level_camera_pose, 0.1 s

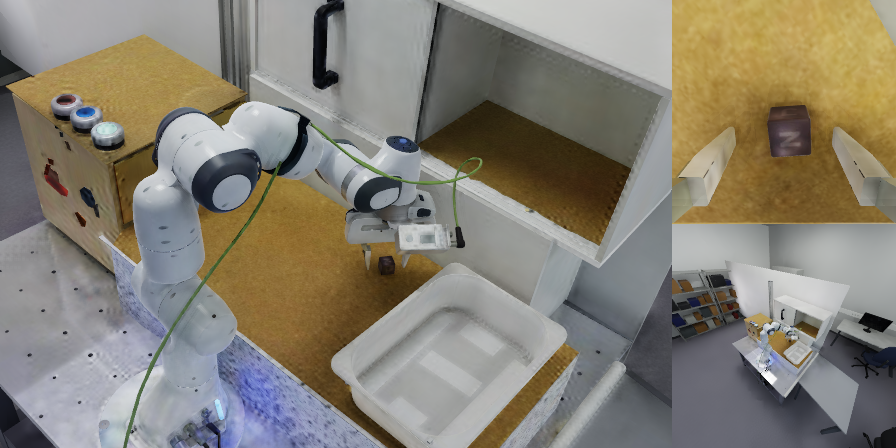R 184 1169 1235, 0 100 -1, 99 0 15, 80. Camera 1199, 4 65 76, 100 -6 0
R546792559500600499599500515080

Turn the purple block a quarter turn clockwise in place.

R546795559500600500599500515038
